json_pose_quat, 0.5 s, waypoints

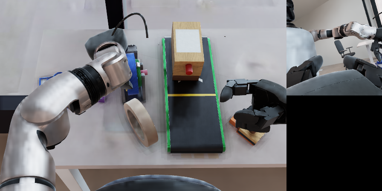R 271 -144 175, -34 91 25, 86 41 -30, 39, tips -13 52 128, -13 99 125, -47 34 57. L 412 54 102, 6 -50 -86, 99 16 -3, 90, tips 35 25 119, 35 129 126, 51 33 44. Camera -14 10 694, 51 1 -86, 3 -100 0
{"right": {"position": [0.271, -0.144, 0.175], "rotation": [0.713, -0.422, -0.442, -0.345], "gripper": 0.039, "thumb": [-0.013, 0.052, 0.128], "index": [-0.013, 0.099, 0.125], "middle": [-0.047, 0.034, 0.057]}, "left": {"position": [0.412, 0.054, 0.102], "rotation": [0.191, 0.623, 0.738, -0.179], "gripper": 0.090, "thumb": [0.035, 0.025, 0.119], "index": [0.035, 0.129, 0.126], "middle": [0.051, 0.033, 0.044]}}

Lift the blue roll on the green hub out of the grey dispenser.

{"right": {"position": [0.272, -0.146, 0.175], "rotation": [0.712, -0.426, -0.440, -0.344], "gripper": 0.044, "thumb": [-0.012, 0.052, 0.128], "index": [-0.013, 0.098, 0.125]}, "left": {"position": [0.415, 0.040, 0.091], "rotation": [0.196, 0.633, 0.730, -0.170], "gripper": 0.095, "thumb": [0.035, 0.026, 0.119]}}
